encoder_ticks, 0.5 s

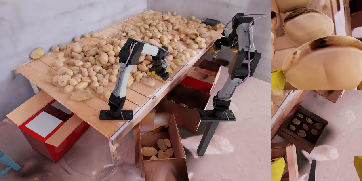R joints -14 77 97 -84 -5 -12, 269 -360 750, 44 -2 -90, -1 -100 2, 94. L joints -42 114 83 -44 2 5, 313 16 512, 17 -21 -96, -74 -67 2, 88. Camera -747 198 1325, 75 -1 -66, -1 -100 0
1893,2925,3149,1093,1992,1910,94,1565,3341,2994,1544,2075,2104,88

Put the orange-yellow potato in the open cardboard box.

1893,2925,3149,1093,1992,1910,94,1457,3174,2912,1460,2053,1997,46
